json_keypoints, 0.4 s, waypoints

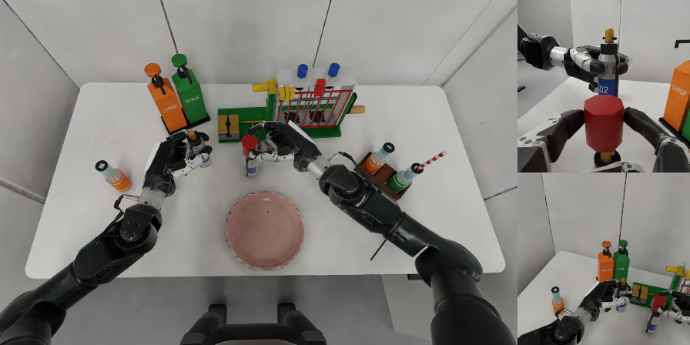R 461 -1 167, -17 98 -9, 98 17 2, 34, tips 5 121 184, 7 177 178, 0 118 110, -25 125 117, -49 124 113. L 454 95 184, 33 -94 3, 94 33 -1, 15, tips 3 134 186, 4 165 183, 10 119 114, 34 124 118, 58 125 113. Camera 151 2 717, 40 -3 -92, -2 -100 3
{"right": {"points": [481.8, -119.0, 178.8, 435.0, -5.8, 167.0, 487.8, 3.4, 167.9], "thumb": [4.7, 120.9, 184.2], "index": [6.7, 177.5, 178.3], "middle": [0.3, 117.5, 110.1], "ring": [-24.8, 124.8, 116.8], "little": [-48.8, 123.8, 113.4]}, "left": {"points": [414.2, 207.7, 180.1, 470.4, 100.3, 183.6, 437.3, 88.7, 184.0], "thumb": [3.0, 133.8, 185.8], "index": [3.5, 165.5, 182.8], "middle": [9.7, 119.3, 113.6], "ring": [34.5, 124.1, 117.9], "little": [58.3, 125.3, 112.7]}}

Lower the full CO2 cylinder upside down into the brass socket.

{"right": {"points": [483.6, -122.0, 174.9, 453.4, -6.0, 163.1, 473.1, -2.6, 163.3], "thumb": [4.7, 120.7, 184.2], "index": [6.7, 177.3, 178.3]}, "left": {"points": [412.5, 205.8, 182.1, 462.0, 96.1, 186.1, 443.2, 89.4, 186.3], "thumb": [3.0, 133.6, 185.9], "index": [3.6, 165.9, 182.9]}}
